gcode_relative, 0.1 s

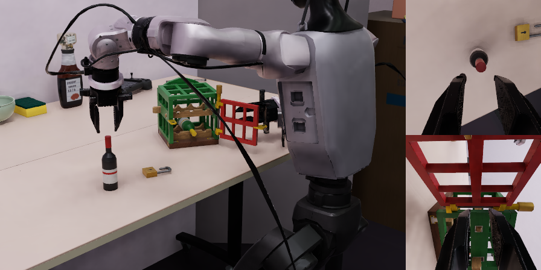R 239 -33 77, 35 94 -2, 0 2 100, 19. L 251 353 135, 22 -13 -97, -51 -86 0, 28. Camera -585 954 466, 66 -68 -32, -72 -69 0

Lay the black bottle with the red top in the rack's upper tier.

T1 G91 G1 X0.0 Y0.0 Z0.0 A0.0 B0.0 C0.0 S18.5
T2 G91 G1 X0.5 Y-0.1 Z-3.2 A0.0 B0.0 C0.0 S28.6
